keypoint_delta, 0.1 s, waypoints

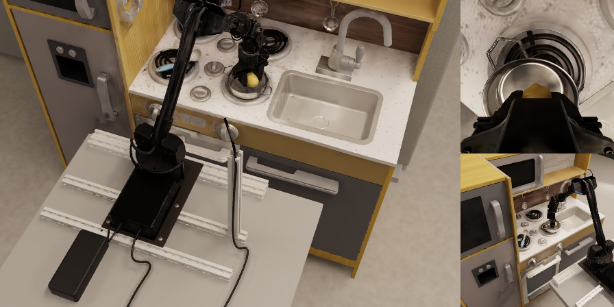R 48 1071 1054, 0 100 1, 87 -1 50, 31. Camera 1186, 0 79 61, 100 0 0

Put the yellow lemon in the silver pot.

R499504501529501514474501483
